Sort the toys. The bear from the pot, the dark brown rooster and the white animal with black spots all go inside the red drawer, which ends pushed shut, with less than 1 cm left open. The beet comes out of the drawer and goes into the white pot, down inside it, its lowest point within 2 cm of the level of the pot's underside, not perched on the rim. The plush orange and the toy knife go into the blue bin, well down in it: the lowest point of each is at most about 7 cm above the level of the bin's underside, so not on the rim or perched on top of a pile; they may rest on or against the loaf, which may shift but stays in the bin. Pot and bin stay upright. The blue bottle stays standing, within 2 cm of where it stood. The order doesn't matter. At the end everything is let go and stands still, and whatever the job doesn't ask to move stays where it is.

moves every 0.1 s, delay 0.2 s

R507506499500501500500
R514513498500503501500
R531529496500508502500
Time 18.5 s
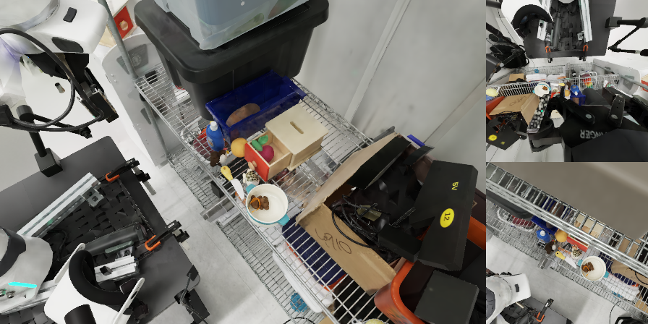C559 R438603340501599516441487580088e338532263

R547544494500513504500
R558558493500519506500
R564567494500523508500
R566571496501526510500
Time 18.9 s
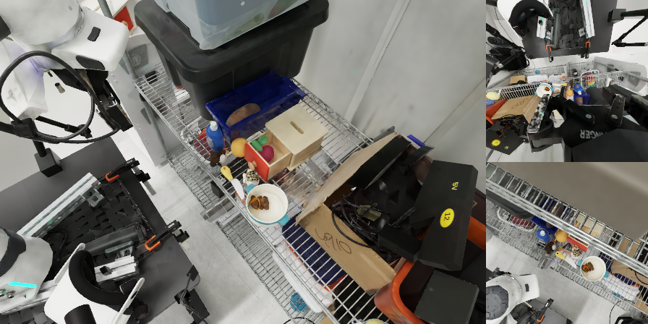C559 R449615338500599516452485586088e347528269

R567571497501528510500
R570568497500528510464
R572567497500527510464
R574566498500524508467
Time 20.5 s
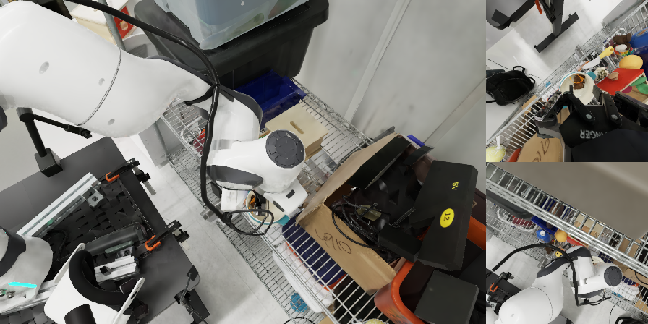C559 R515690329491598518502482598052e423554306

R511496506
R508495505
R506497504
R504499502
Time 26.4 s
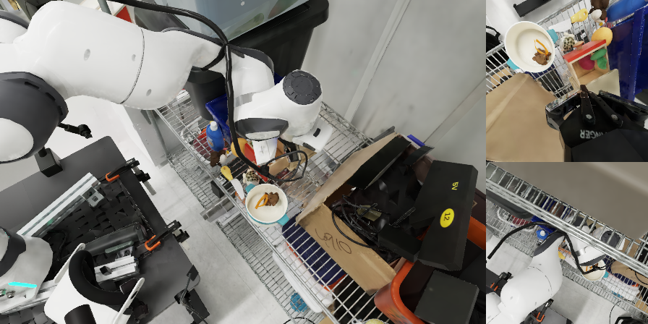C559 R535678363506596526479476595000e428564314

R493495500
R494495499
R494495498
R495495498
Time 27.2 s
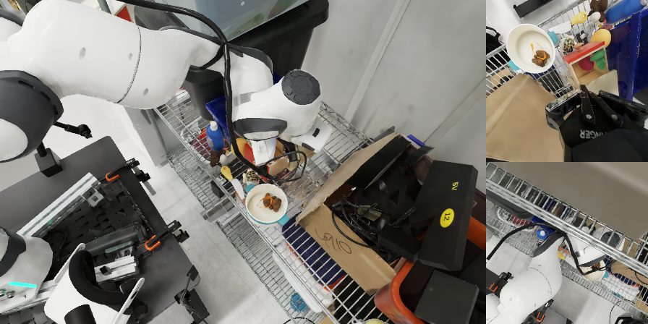C559 R533676363506596526479476595000e427563313

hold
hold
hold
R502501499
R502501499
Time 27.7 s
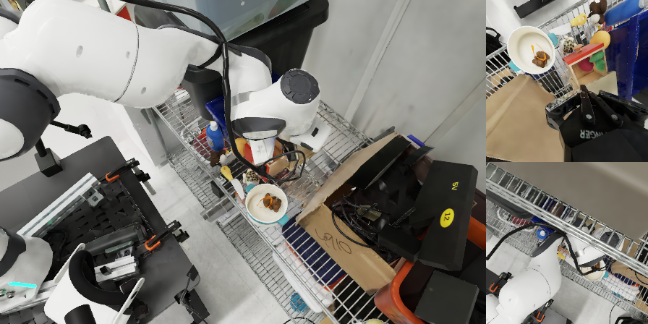C559 R533676363506596526479476595000e426562313

R499505493500503500500
R497508486500505501500
R491516472500513503500
R486521459500521505500
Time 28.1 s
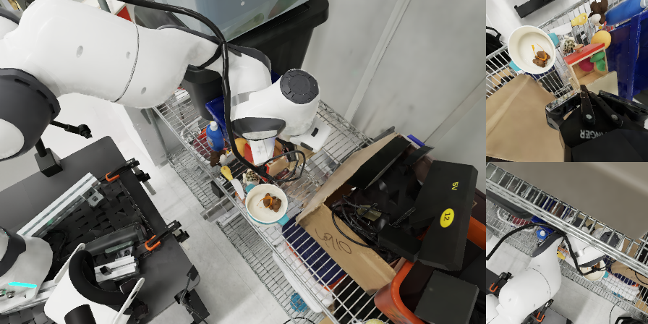C559 R532677362506597525479476595000e426562313

R481525450500530506540
R477526447501536507540
R475524448501536507540
R475522450501535507540
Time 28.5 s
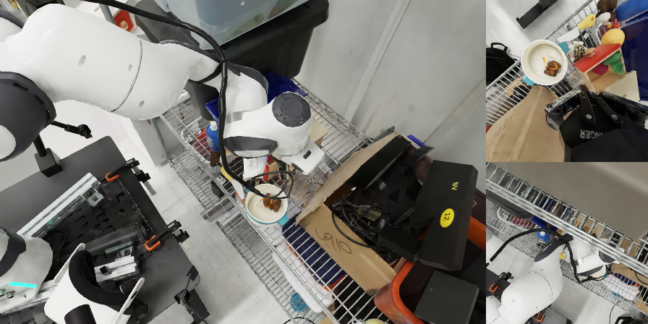C559 R529686348507597522502478597012e426561312

R479516460502527505531
R483511469502520503521
R490504483502513502512
R494499493502509501500
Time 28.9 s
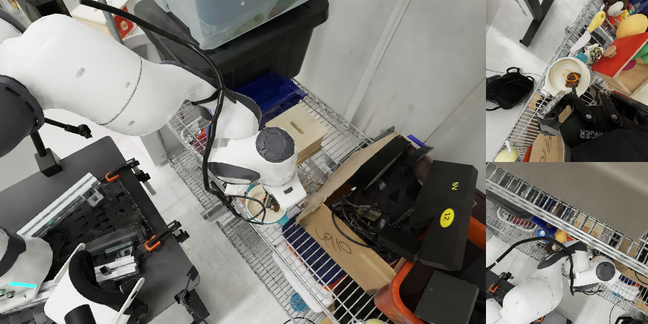C559 R523694334508598519529479593050e425559310

R498496499502506501500
R500495502502505501500
R500496502502504501500
R500497502502504501500
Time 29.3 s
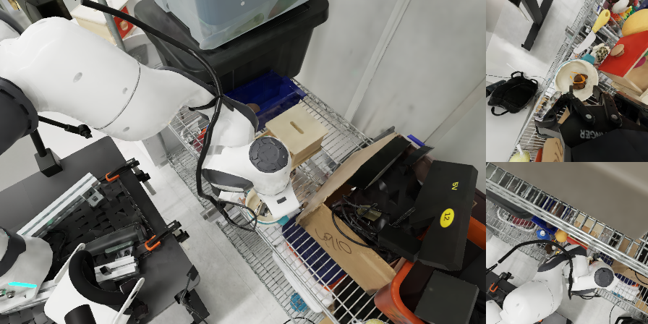C559 R521694332508598519533480592052e425558309

R500498502502503501500
R499498501
hold
hold
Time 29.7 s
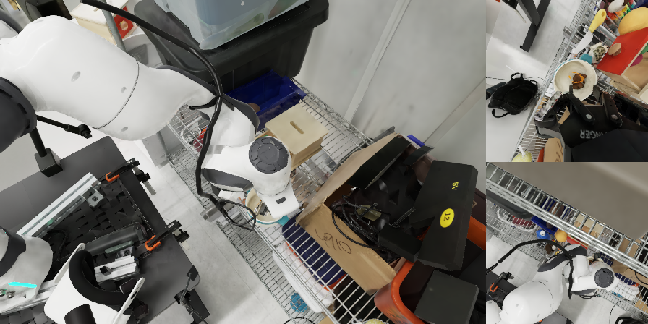C559 R522693332508598520536478591052e425558309

hold
hold
hold
hold
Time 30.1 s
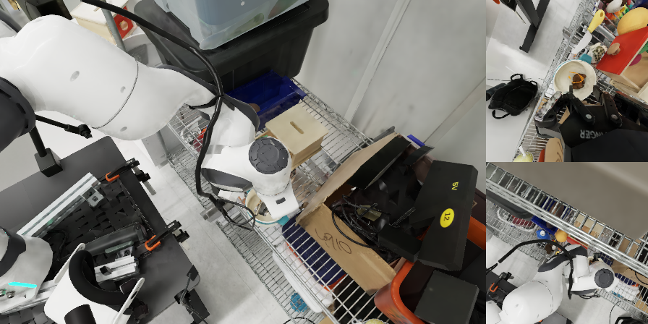C559 R522693332508598520536478591052e425557309

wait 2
R502508502499500497500
R503515503499501495500
R504524505499500495500
R505533506499500495500
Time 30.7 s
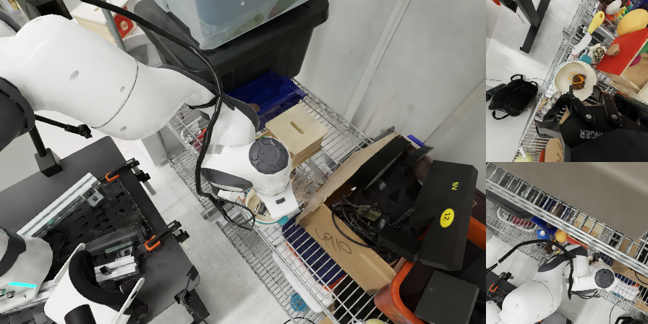C559 R521694333509597520537478590052e425558310

R507536507499499496500
R509537506499498497500
R511532506500498497500
R515528507500498496500
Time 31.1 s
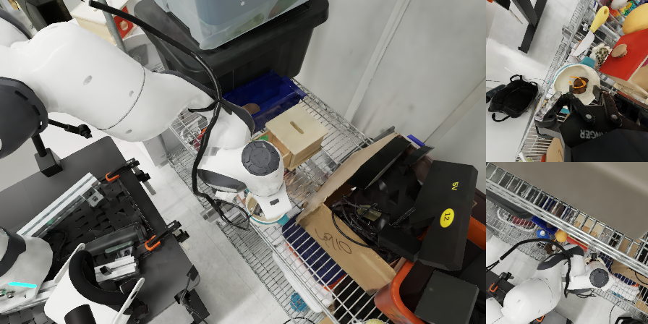C559 R519701334510598519538479590052e426561311

R516524506501498496500
R515522505501498496500
R514520504501498497500
R514519503501498497500
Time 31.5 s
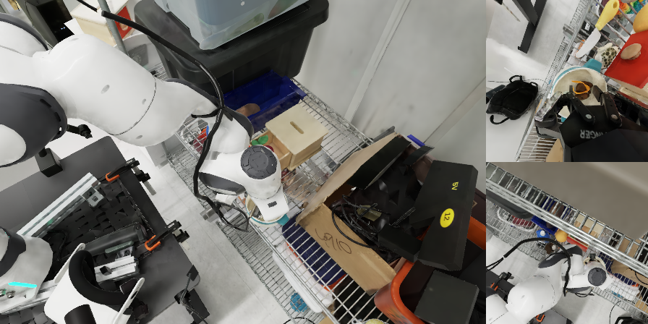C559 R520706335510598518538479590052e428565312

R514517503501498497500
R513516503501498497500
R513513503501498497500
R513511503502498496500
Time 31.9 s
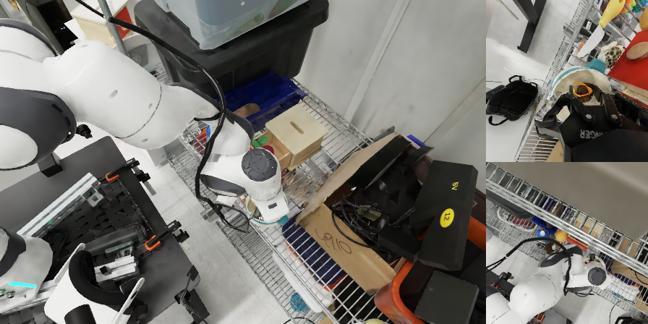C559 R520709335510598518538480590052e429567313

R511510501500499497500
R510510498499499498500
R509510495496499499500
R508510493493499499500
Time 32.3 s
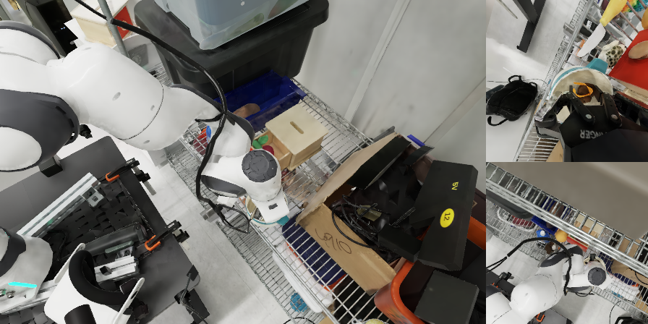C559 R520710335510598518538479590052e430567313

R507511491490499500500
R505512492488499500500
R505512495491499500500
R505511496493499500500
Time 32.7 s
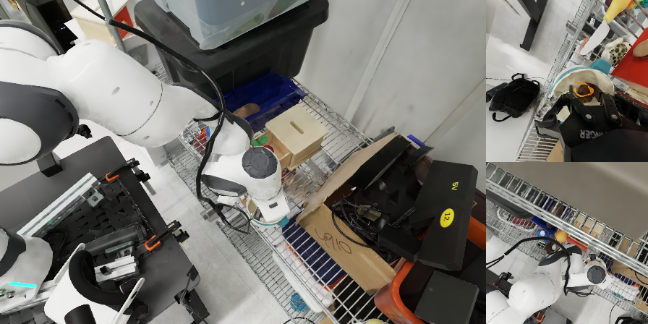C559 R520710333510599512538485591052e429568316

R506511496496499500460
R507510496497499500460
R507510496497499500460
R506510497498499500461
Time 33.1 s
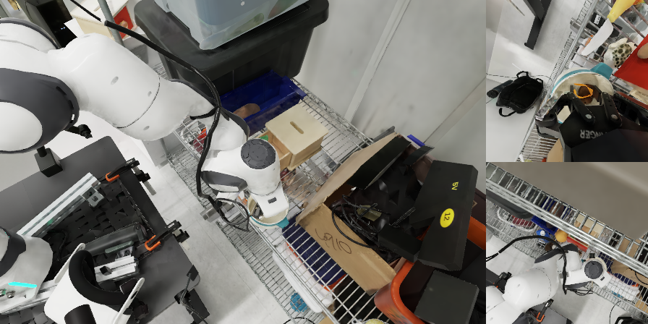C559 R520710332510599509538488592039e428568319

R506509499498499500471
R504509499499499500480
R503508500499500501489
R502508500500500501489
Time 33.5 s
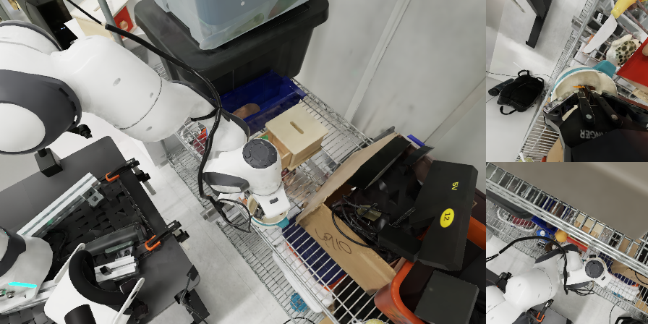C559 R521711332511599507537490592011e428569319

R501508500500500500489
R501508500
R501508500
R501508500
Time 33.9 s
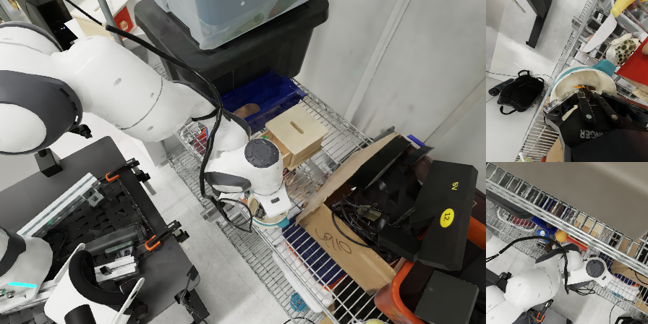C559 R521711332510599507537490592010e428569319

R501508500
R501508500
R501508500
R501508500
R501508500
R501508500
R501508500
R501508500
R501508500
R500505500500500501490
R499503500500500502490
R495502500499500506490
R491500500499499509490
R488501500499499512492
R486501500499499514500
R488500502499500513500
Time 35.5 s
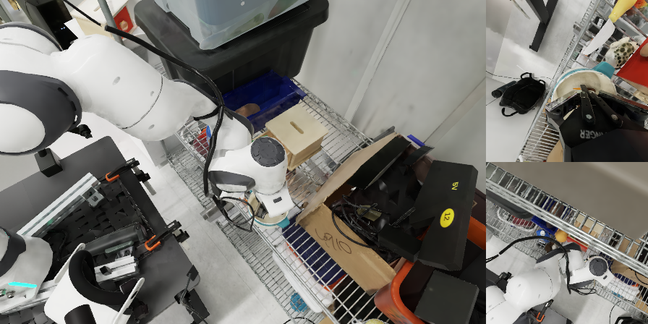C559 R519710331501600506537494593000e428570319

R491499503500500512500
R495499503500500509500
R498499503500500506500
R501500502501500503500
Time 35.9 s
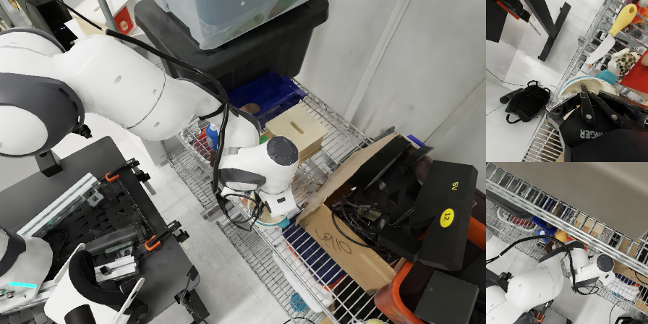C559 R514710331488599505537500593000e429571318

R502500502
R502499502501499500526
R502498503501499500526
R502498504501499500523
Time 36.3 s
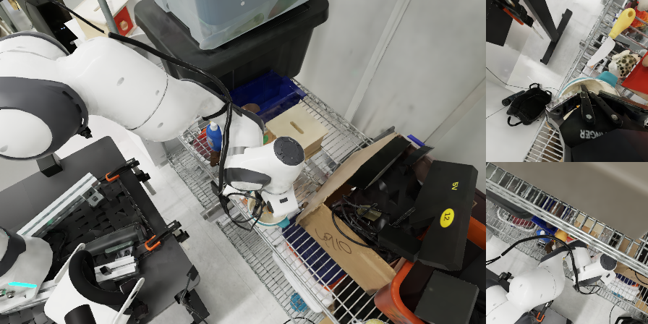C559 R514711331485599504537502593007e430572318

R502498503501500500513
R501499503
hold
hold
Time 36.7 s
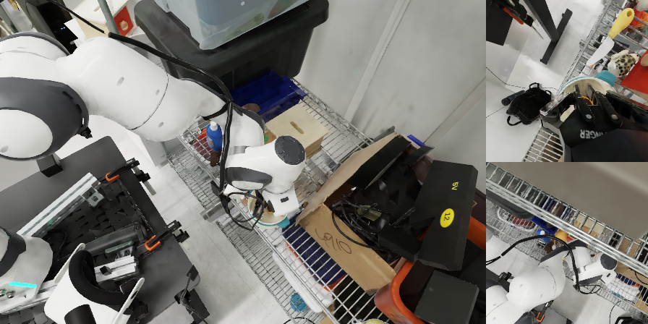C559 R514710331485599504537501593026e430572318

hold
hold
hold
hold
hold
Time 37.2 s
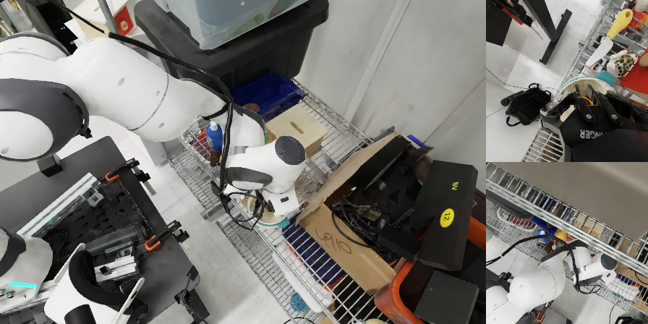C559 R514710332485599505537501593026e430572318

R500494500
R500488500
R502477499500499498500
R503467498499499496500
R508460495498498491500
R511457492496498487500
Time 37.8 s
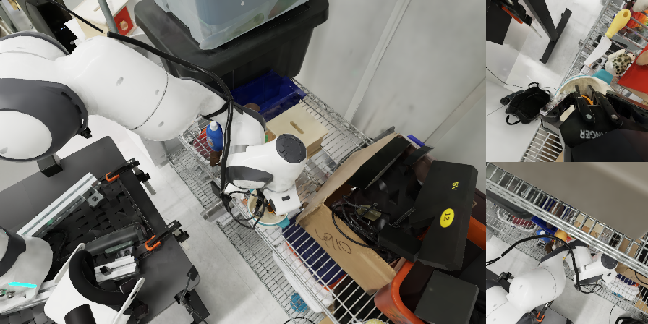C559 R516708333487599505536500593026e429570318

R510463490495498485527
R507469490495497484527
R502479491496498487524
R498485491497499490514
